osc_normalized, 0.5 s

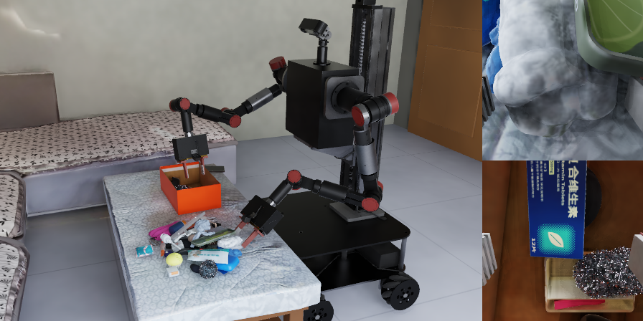R 485 -157 125, -6 25 -97, 97 22 0, 70. L 444 285 37, 75 12 -65, 17 -99 0, 70. Camera 943 1677 869, -32 -88 -34, -94 34 0

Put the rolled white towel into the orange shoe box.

[0.000, 0.000, 0.000, 0.000, 0.000, 0.000, -1.00, 0.027, 0.006, -0.025, 0.003, 0.001, 0.002, -0.40]
